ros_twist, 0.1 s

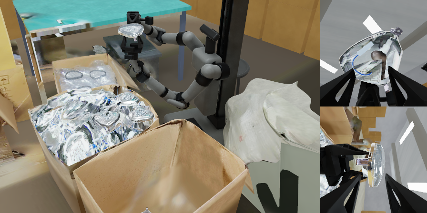R 432 -60 933, 34 94 -1, -1 1 100, 52. L 452 -10 909, 0 0 100, -89 45 0, 67. Camera 838 1499 1514, -28 -78 -56, -94 34 0

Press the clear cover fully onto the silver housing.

right_twist: {linear: {x: 0.012, y: 0.023, z: 0.000}, angular: {x: 0.00, y: 0.00, z: 0.00}}
right_gripper: {position: 0.054}
left_twist: {linear: {x: 0.000, y: 0.000, z: 0.000}, angular: {x: 0.00, y: 0.00, z: 0.00}}
left_gripper: {position: 0.027}
